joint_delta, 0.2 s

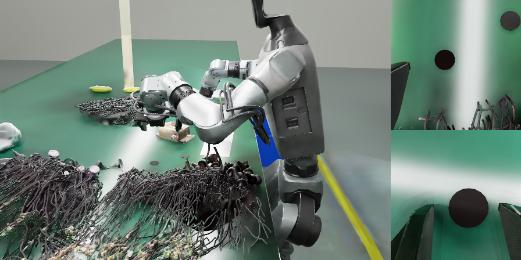R joints -31 -51 5 12 22 64 36, 285 -302 12, 39 11 -92, 24 -97 -1, 40. L joints -60 50 -32 -10 -12 55 -71, 295 62 117, 7 -61 -79, -99 -12 0, 82. Camera 32 901 468, 19 -91 -37, -98 -20 0

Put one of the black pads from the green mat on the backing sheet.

R501504502505497492498499
